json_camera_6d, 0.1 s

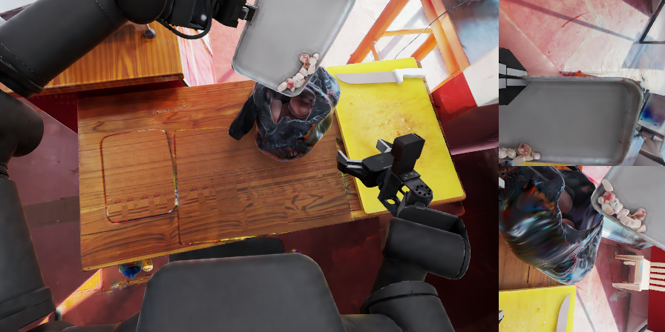R 272 -53 692, -29 -64 72, 95 -26 15, 107. L 3 -347 605, 57 -28 77, 71 63 -30, 3. Camera 859, 9 -24 -97
{"right": {"position": [0.272, -0.053, 0.692], "rotation": [-0.091, -0.725, -0.682, 0.953, -0.262, 0.151], "gripper": 0.107}, "left": {"position": [0.003, -0.347, 0.605], "rotation": [0.406, -0.721, -0.562, 0.714, 0.634, -0.297], "gripper": 0.003}}

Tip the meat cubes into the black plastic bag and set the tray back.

{"right": {"position": [0.272, -0.053, 0.692], "rotation": [-0.091, -0.725, -0.682, 0.953, -0.262, 0.151], "gripper": 0.107}, "left": {"position": [0.004, -0.344, 0.599], "rotation": [0.403, -0.691, -0.601, 0.698, 0.656, -0.287], "gripper": 0.000}}
